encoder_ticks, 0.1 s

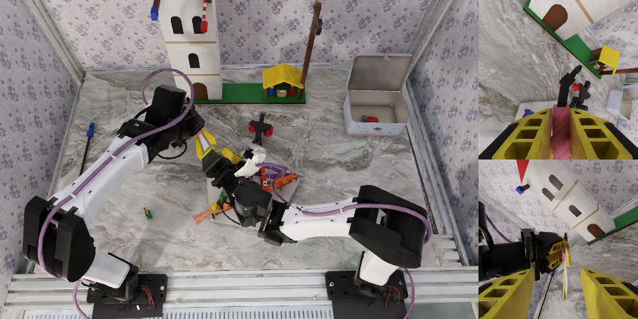R joints 67 96 44 53 44 48, 275 60 227, 91 41 1, 27 -60 -75, 48. L joints -27 86 70 -30 -1 -59, 378 128 195, 63 -28 -73, 35 -73 58, 15. Camera -152 2 953, 49 1 -87, -1 -100 -2
2813,3137,2549,2645,2546,2600,48,1741,3024,2840,1701,2039,1376,15

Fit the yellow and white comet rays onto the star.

2817,3142,2531,2659,2551,2597,48,1729,3023,2864,1734,2040,1358,0
